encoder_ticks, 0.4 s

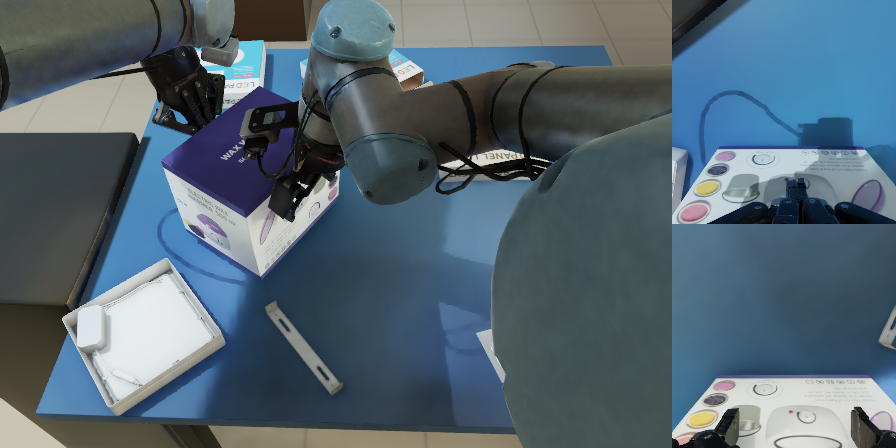R joints 110 -71 106 -138 -80 -34, 518 78 115, 16 25 -95, -83 56 0, 88. L joints 77 -65 88 -107 -106 112, 613 229 134, -16 -25 -95, 84 -55 0, 2. Camera -5 -11 700, 63 6 -78, 5 -100 -4
3304,1236,3250,480,1139,1662,88,2926,1311,3045,832,842,3323,2

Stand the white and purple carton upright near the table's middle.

3302,1225,3263,467,1137,1680,88,2913,1315,3041,835,838,3333,2
